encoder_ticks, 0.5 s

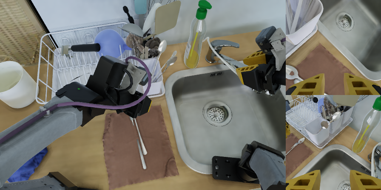R joints -20 53 61 -76 -57 -65, 210 -249 431, 65 57 -51, 66 -75 1, 30. L joints -27 76 50 -27 19 -8, 221 5 297, 21 -62 -75, -68 -65 34, 19. Camera -74 21 882, 48 -2 -88, -14 -99 -5
1816,2656,2747,1185,1400,1312,30,1743,2913,2619,1741,2265,1959,19

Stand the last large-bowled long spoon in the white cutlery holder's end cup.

1816,2656,2747,1185,1400,1312,30,1611,2920,2613,1600,2063,1616,14
